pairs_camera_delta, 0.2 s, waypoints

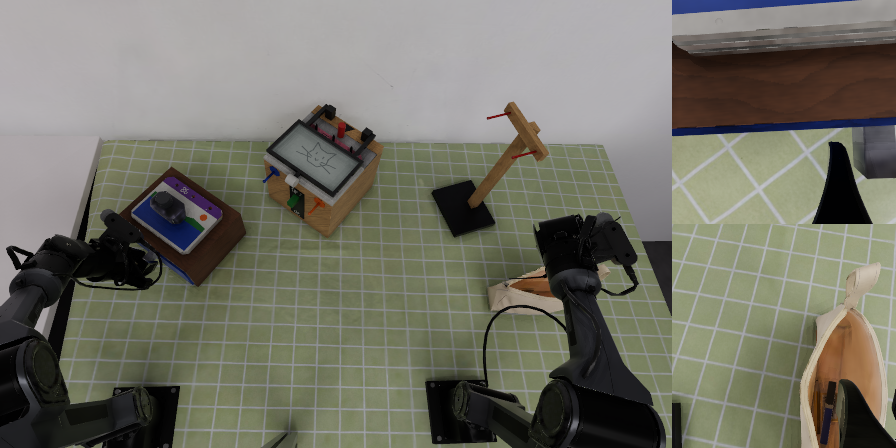R 439 89 743, 52 28 81, 17 89 -42, 22. L -387 75 805, 23 3 97, 82 53 -21, 31. Camera 851, 7 -44 -90

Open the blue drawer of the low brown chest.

R: position x=-1 y=+0 z=+1 rotation rx=-0.3 ry=+0.1 rz=+0.0 grip=+1 | L: position x=+1 y=-1 z=+6 rotation rx=+0.7 ry=-0.7 rz=-0.3 grip=-1
